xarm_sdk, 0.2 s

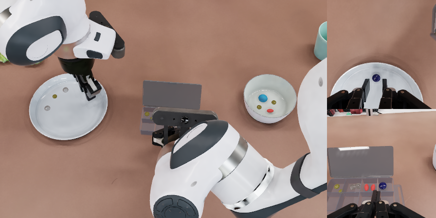R 446 -15 29, 79 -4 -62, -5 -100 0, 1. L 531 215 39, 0 0 -100, -80 -60 0, 26. Camera -3 -6 854, 51 4 -86, 5 -100 -2
right.set_servo_cartesian([446.0, -15.2, 29.1, 179.9, -52.0, -2.9])
right.set_gripper_position(13)
left.set_servo_cartesian([530.6, 215.3, 38.5, -179.9, 0.0, -52.9])
left.set_gripper_position(250)

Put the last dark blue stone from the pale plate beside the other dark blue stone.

right.set_servo_cartesian([445.7, -15.3, 29.1, 180.0, -52.0, -2.8])
right.set_gripper_position(4)
left.set_servo_cartesian([531.9, 215.2, 36.5, -180.2, -0.3, -53.3])
